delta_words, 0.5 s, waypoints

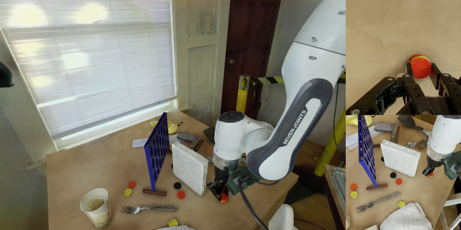R 150 581 421, 0 100 0, -88 0 -47, 30. Camera 601, -3 47 88, 100 7 0

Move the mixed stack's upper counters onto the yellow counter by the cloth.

R left 61 up 58 near 38 tipaway 3 cw 7 tipleft 1 close 30
